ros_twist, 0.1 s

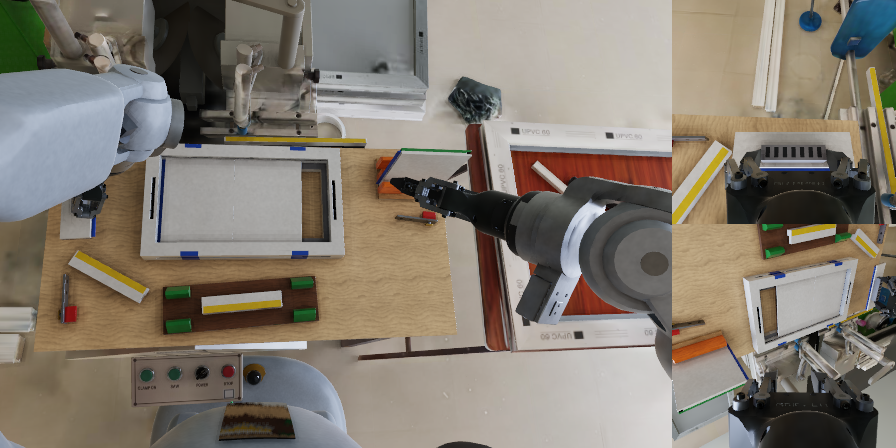R 369 -182 465, 46 48 -75, -1 85 53, 40. L 411 286 261, -1 45 -89, 100 8 3, 76. Camera 142 9 1068, 27 -15 -95, 0 -99 16

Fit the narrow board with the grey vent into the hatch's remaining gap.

right_twist: {linear: {x: 0.000, y: 0.000, z: 0.000}, angular: {x: 0.00, y: 0.00, z: 0.00}}
right_gripper: {position: 0.040}
left_twist: {linear: {x: 0.021, y: -0.049, z: 0.051}, angular: {x: -0.40, y: -0.21, z: 0.53}}
left_gripper: {position: 0.036}
